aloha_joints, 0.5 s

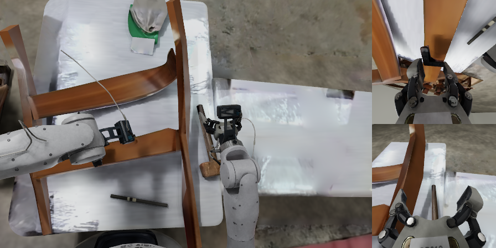R joints -82 -70 88 -118 -70 3 53, 553 -245 198, 95 13 -29, 14 -99 0, 126. L joints -10 -49 14 -111 3 1 -76, 399 144 160, 17 2 -98, -90 -40 -17, 47. Camera 154 13 1002, 39 -17 -91, 0 -98 18
[-0.175, -0.849, 0.236, -1.932, 0.048, 0.018, -1.324, 0.37, -1.434, -1.217, 1.544, -2.062, -1.228, 0.048, 0.925, 1.00]

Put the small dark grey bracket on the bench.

[-0.231, -0.853, 0.281, -1.938, 0.016, 0.013, -1.296, 0.01, -1.434, -1.217, 1.544, -2.062, -1.228, 0.048, 0.925, 1.00]
